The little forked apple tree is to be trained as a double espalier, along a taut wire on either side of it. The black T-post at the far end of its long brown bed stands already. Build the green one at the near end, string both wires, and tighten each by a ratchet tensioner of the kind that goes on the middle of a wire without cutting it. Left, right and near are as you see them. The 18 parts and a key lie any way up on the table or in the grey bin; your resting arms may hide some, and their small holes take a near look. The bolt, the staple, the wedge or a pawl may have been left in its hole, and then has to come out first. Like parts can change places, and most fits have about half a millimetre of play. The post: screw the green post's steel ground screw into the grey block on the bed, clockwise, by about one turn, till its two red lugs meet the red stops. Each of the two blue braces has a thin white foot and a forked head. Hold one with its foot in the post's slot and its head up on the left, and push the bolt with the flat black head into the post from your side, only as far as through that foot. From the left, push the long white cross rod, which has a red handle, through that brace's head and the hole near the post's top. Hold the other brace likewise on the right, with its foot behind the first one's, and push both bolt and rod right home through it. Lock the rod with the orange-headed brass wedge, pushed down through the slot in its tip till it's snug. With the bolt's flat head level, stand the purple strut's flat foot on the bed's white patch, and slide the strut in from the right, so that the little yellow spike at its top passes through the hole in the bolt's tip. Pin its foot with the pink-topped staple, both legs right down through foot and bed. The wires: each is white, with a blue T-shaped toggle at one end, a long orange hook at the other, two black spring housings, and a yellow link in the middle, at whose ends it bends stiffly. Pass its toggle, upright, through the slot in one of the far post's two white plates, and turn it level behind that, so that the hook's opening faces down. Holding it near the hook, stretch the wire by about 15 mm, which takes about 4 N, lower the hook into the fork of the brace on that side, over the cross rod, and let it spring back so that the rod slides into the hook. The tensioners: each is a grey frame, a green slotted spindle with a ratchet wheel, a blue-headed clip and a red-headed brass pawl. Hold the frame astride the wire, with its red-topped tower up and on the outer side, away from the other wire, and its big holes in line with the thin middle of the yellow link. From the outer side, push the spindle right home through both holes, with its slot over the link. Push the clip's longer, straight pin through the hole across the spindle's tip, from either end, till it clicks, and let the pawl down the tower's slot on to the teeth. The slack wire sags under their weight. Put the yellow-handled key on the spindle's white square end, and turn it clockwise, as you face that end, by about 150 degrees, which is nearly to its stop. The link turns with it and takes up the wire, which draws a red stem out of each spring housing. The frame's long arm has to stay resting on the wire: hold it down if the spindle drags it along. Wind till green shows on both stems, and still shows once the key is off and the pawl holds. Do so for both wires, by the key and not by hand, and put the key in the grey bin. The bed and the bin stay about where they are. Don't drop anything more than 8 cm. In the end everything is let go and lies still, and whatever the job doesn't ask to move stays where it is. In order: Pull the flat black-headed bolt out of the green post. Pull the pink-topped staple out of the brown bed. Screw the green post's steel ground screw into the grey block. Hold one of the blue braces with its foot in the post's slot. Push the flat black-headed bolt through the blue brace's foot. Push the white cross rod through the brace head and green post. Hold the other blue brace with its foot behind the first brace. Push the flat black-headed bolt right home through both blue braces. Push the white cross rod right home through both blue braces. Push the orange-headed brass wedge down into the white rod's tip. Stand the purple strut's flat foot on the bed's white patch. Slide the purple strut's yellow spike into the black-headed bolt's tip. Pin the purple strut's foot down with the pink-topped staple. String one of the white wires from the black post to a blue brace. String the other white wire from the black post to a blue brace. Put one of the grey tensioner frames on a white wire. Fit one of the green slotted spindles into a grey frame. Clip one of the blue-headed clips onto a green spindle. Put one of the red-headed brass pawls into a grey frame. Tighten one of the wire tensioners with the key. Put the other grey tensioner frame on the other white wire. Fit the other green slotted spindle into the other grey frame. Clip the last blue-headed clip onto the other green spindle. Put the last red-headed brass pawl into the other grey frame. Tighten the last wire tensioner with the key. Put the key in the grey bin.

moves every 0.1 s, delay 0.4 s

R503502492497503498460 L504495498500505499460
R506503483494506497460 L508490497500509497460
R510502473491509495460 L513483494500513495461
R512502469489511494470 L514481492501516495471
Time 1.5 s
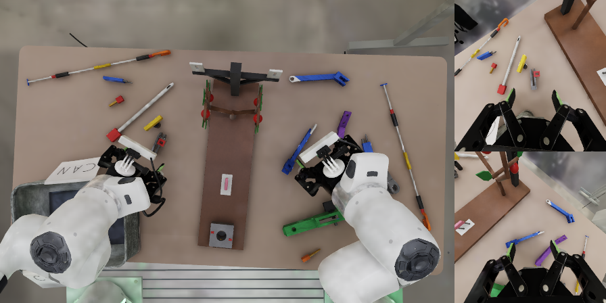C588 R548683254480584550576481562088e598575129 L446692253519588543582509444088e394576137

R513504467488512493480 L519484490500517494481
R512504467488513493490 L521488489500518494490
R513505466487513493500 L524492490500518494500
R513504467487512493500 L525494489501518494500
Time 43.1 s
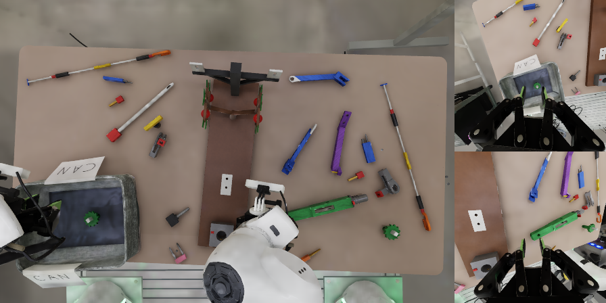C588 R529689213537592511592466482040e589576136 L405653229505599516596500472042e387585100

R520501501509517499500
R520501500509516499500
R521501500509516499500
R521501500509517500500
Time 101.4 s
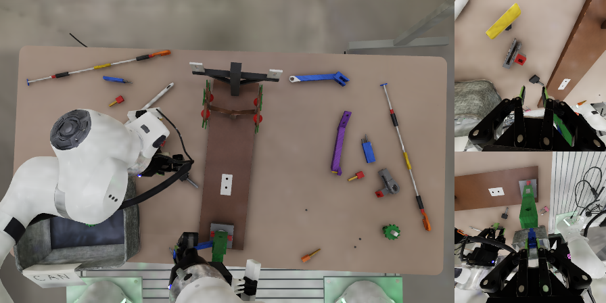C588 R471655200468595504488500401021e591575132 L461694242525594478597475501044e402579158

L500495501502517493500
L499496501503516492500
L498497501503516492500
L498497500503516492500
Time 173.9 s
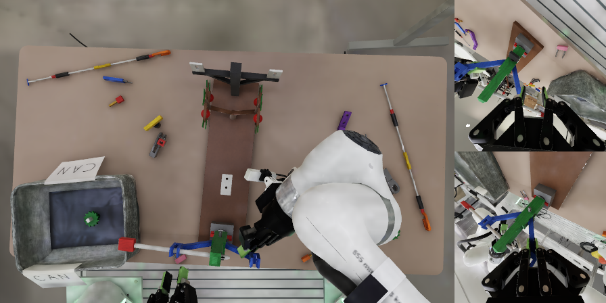C588 R505666197447555435577564492014e592576147 L464668189504576564419540458043e357603089

L482488504487492489500
L482488505487492489500
L482488506487492489500
L483488506487492489500
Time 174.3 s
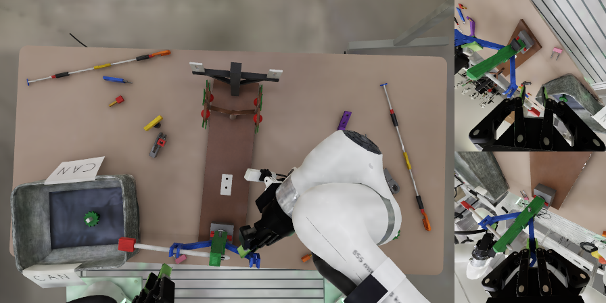C588 R505666196447555435577564492014e592576147 L457663190511586549432542441043e351607090

L483488506487493489500
L483488507487493489500
L482489508487492489500
L483489508487492489500
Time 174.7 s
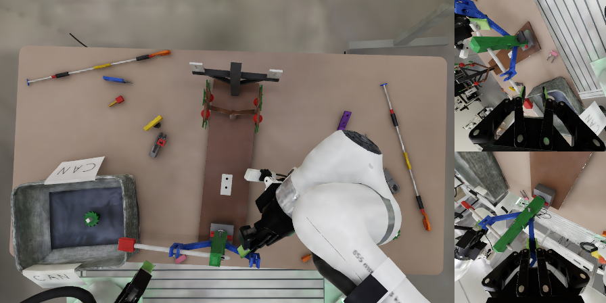C588 R505666196447555435577564492014e592576147 L450658192520592533447538424043e349609089

L483489510487492489500
L485490511487492489500
L485490513487492489500
L486492514487493489500
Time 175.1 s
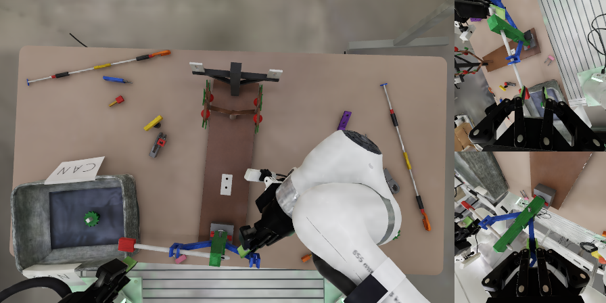C588 R505666196447555435577564492014e592576147 L443654195531593518463529412043e349609090

L487493514488493490500
L492496510493496494500
L495499509495497495500
L496502509495496495500
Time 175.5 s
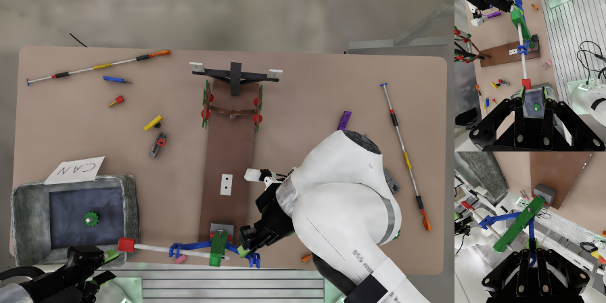C588 R505666196447555435577564492014e592576147 L437650200545589504478515404043e350606092

L495503511494496495500
L497502509496498497500
L501503505
L503505502
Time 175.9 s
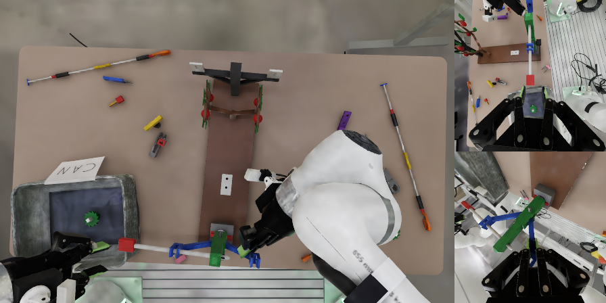C588 R505666196447555435577564492014e592576147 L434649204553585497486505401043e351602096

L504507501
L504506501
L502504502
L501501502
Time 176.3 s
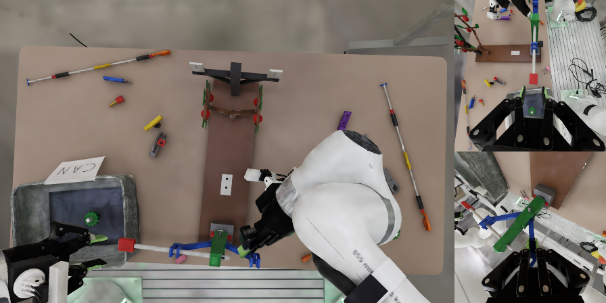C588 R505666196447555435577564492014e592576147 L435650206554584495487503401043e351600098

hold
hold
hold
hold
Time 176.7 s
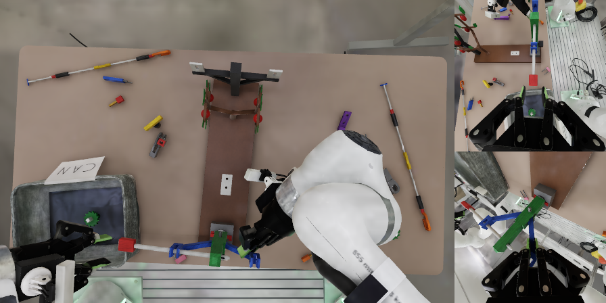C588 R505666196447555435577564492014e592576147 L436652206555584495487503401043e351600098

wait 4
L504507500
L508513500
L508512501
L506508501
L504506500
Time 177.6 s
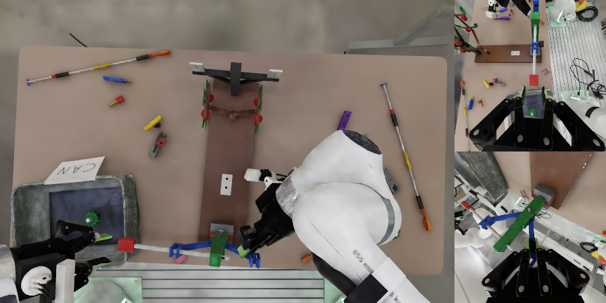C588 R505666196447555435577564492014e592576147 L436652206555584495487503401043e351600099

L505507499
L506507500
L505505500
L503504500
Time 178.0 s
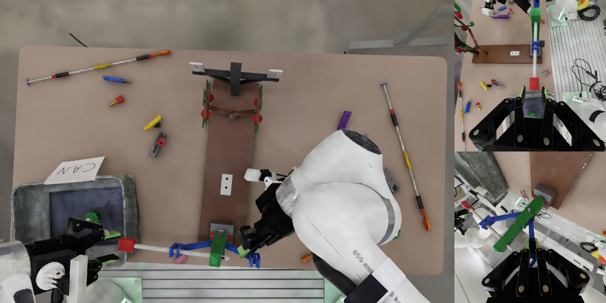C588 R505666196447555435577564492014e592576147 L439657206555584495487503401043e351599100

L502504500
L503505500
L503504500
L502502500500500500460
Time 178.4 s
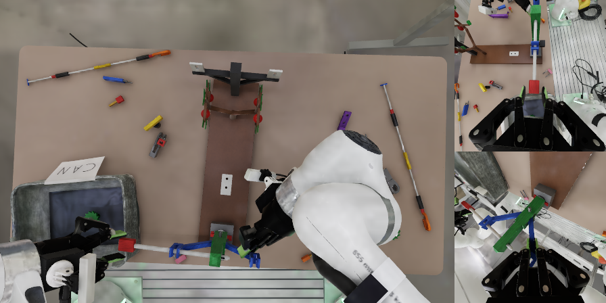C588 R505666196447555435577564492014e592576147 L441659206555584495487503401043e351598101

L500499500500500500460
L500499500500499500460
L500499500500499500469
L500500500500500500474
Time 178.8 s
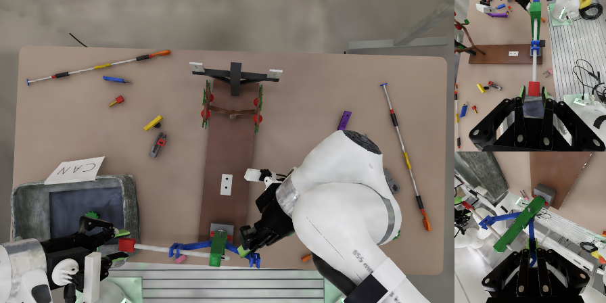C588 R505666196447555435577564492014e592576147 L442661206555584495487503401041e351598101

L499500500500500500474
L499500500500500500474
hold
hold
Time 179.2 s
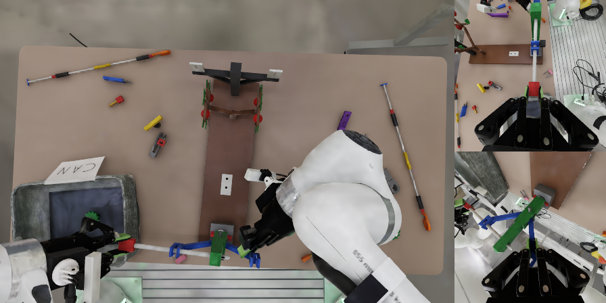C588 R505666197447555435577564492014e592576147 L442661206555584496488503401026e352598101

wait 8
R500500501 L500495500499500503490
R501501501499501501490 L500490499498500506490
L503488500498500507490
L506490500498500506490
L509496500498500503490
L510499499
L510501500
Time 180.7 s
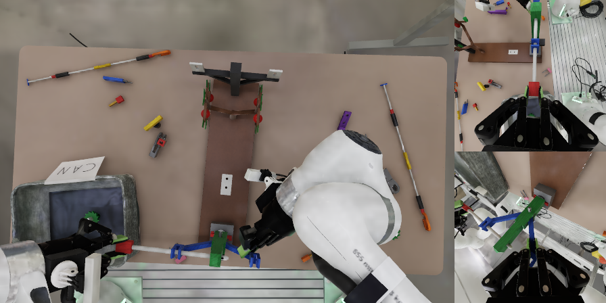C588 R505666196447554435576564491014e592576147 L441657205549587494487501401026e353597102

L508501500
L508500500
L509500500
L511501500
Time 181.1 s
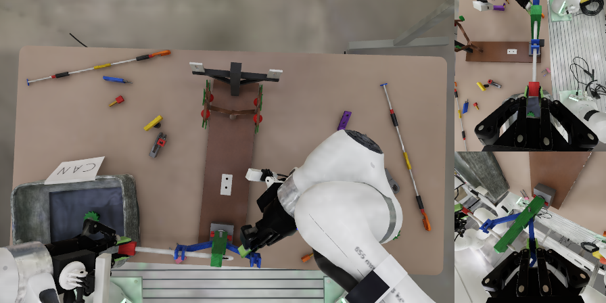C588 R505666197447554435576564491014e592576147 L444656205547588493487499401026e355594104

L509501500
L505500500
L503500500
L502500500
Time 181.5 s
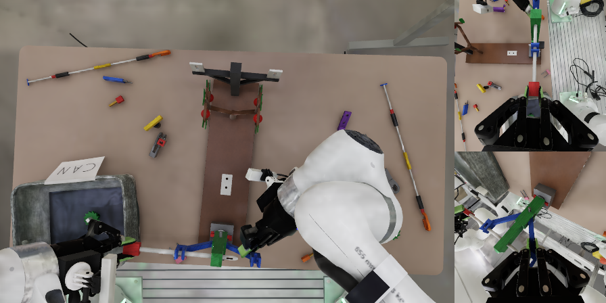C588 R505666197447554435576564491014e592576147 L446656205547588493487499401026e355594105

L502500500
L502500500
L502500500
hold
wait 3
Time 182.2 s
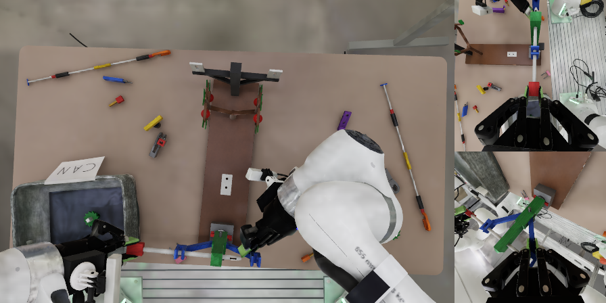C588 R505666197446554435576564491014e592576147 L447657205547588493487499401026e355593105

L504501500
L508503499500499499490
L509504499500499498490
L507504499
L504502500
L504502500500500499490
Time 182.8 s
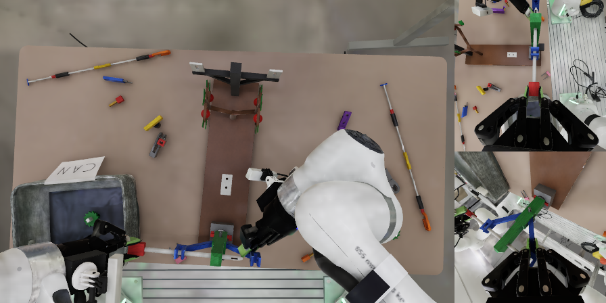C588 R505666197446554435576565491014e592576147 L449657205547588493488499401026e355593106

L504502500
L504501499
L504500499
L505500500
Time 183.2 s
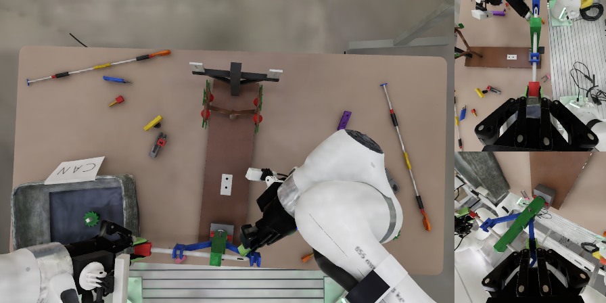C588 R505666197446554435576565491014e592576147 L451658204549587493488499401026e355592107

L506501500
L507500500
L506500500
L503500500
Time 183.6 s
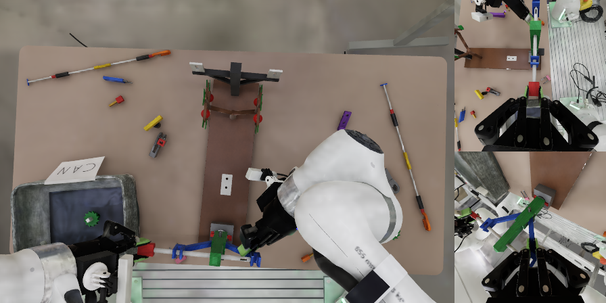C588 R505666197446554435576565491014e592576147 L453658204549587493488499401026e355592107

hold
hold
hold
L504500500
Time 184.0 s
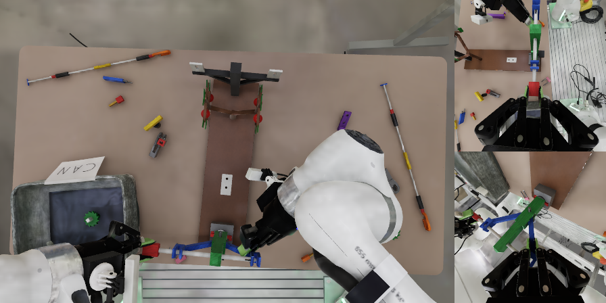C588 R505666197446554435576565491014e592576147 L455658204549587493488499401026e356591108

L509500499
L513500499
L513500500
L508500500
L507500500
L507500500
L507500500
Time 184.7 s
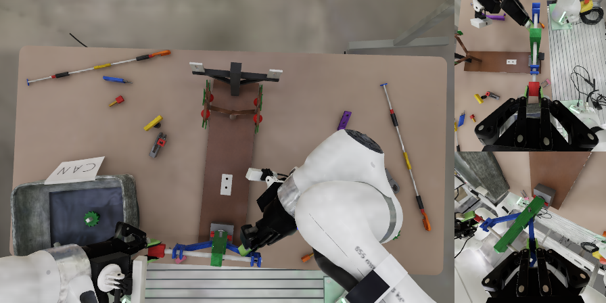C588 R505667197447554435576564491014e592576147 L459658203549587493488499401026e357590110

L506500500
L505500500
L505500500
L506500500500501500490
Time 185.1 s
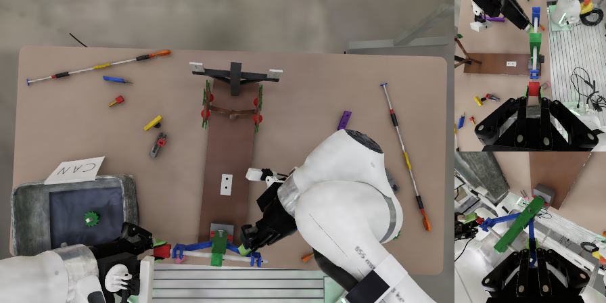C588 R505666197447554435576564491014e592576147 L461658203549587493488499401026e357589111

L504500500
L503501500
L502501499
L502501499
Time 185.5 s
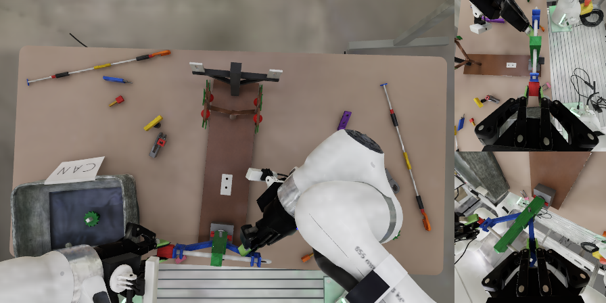C588 R505666197446554435576564491014e592576147 L463658203549587493488499401026e358589112

L502501499
L502501499
L502501499
L502501499
L502501499
L501501499
L501501499
L501501499
L501501499
R499500500500500500514
R499500500500500500513 L501500498
R502497504500500500513
R507492507500500500505
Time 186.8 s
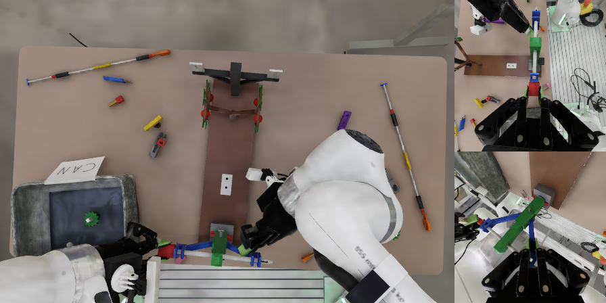C588 R505666197446554435576564491014e592576147 L463658203549587493488499401026e358588113

R512487513
R514486513
R512489511
R510492508
